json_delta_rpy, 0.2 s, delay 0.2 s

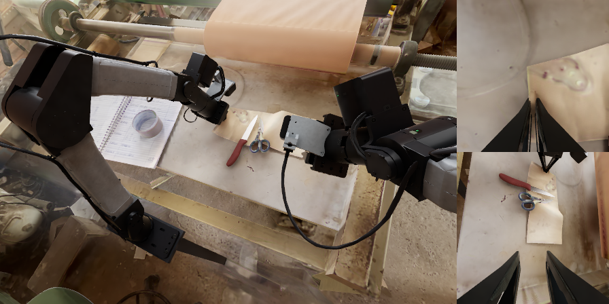R 295 -12 134, 31 54 -78, 91 5 40, 36. L 392 273 16, 39 -8 -92, -19 -98 0, 9. Camera 30 -38 571, 38 36 -85, 41 -89 -20

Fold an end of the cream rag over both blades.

{"left": {"position": {"x": 3.1, "y": -8.1, "z": 18.1}, "rotation": {"roll": 0.3, "pitch": 3.6, "yaw": 1.6}, "grip": 0.03}}
